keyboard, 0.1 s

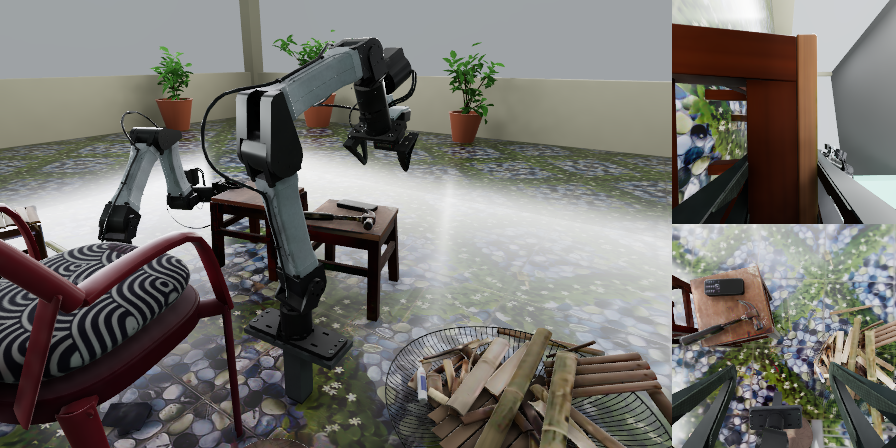R 106 206 878, 24 88 41, 84 2 -54, 98. L -334 437 1362, 100 0 1, 0 -100 1, 48. Camera 661, 0 37 93, 100 0 0

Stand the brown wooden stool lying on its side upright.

L> d1 f1 s3 e1 z39
